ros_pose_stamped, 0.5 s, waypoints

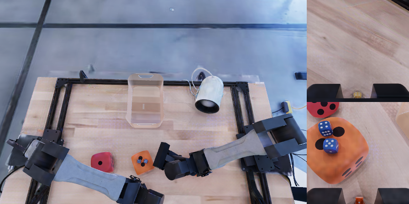R -54 -56 16, 25 61 -75, 93 -38 0, 11. L -175 54 15, -28 -15 -95, -47 88 0, 11. Camera -144 5 884, 40 -2 -91, -2 -100 1
right_pose: {position: {x: -0.0542, y: -0.0556, z: 0.0156}, orientation: {x: -0.776, y: -0.522, z: -0.295, w: 0.196}}
right_gripper: {position: 0.0111}
left_pose: {position: {x: -0.1748, y: 0.0539, z: 0.0151}, orientation: {x: 0.238, y: -0.958, z: 0.039, w: 0.153}}
left_gripper: {position: 0.0109}

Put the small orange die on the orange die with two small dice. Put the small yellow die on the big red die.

right_pose: {position: {x: -0.0557, y: -0.0634, z: 0.0562}, orientation: {x: -0.777, y: -0.521, z: -0.294, w: 0.199}}
right_gripper: {position: 0.0041}
left_pose: {position: {x: -0.1703, y: 0.0583, z: 0.0543}, orientation: {x: 0.242, y: -0.958, z: 0.040, w: 0.152}}
left_gripper: {position: 0.0043}
